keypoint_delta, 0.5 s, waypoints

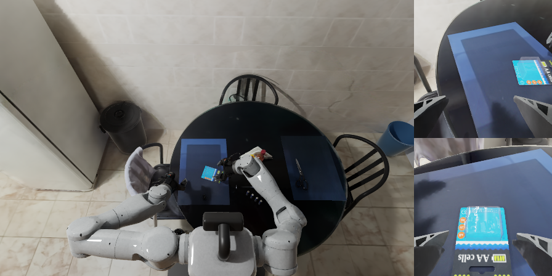R 61 1262 622, -67 70 23, 33 1 94, 78. L -157 1203 553, 27 64 72, 93 0 -36, 74. Camera 1331, 0 83 56, 100 0 0

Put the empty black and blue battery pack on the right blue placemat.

R489503506500503496501501505 L489492498506500497498501501
